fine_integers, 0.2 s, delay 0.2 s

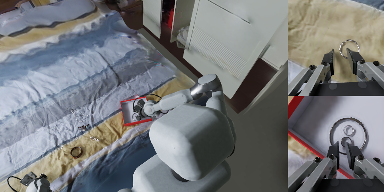R 498 -139 23, 35 9 -93, 24 -97 0, 16. L 482 586 26, 48 22 -85, 41 -91 0, 23. Camera -45 176 1228, 47 -32 -82, -56 -83 0
49781,-13852,2347,-30206,-3707,-5617,1596,48189,58617,2621,-28516,-6209,-8103,2322

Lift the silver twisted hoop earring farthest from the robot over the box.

49734,-13924,6905,-30176,-3709,-5715,1646,48399,58644,1959,-28538,-6198,-8113,2222
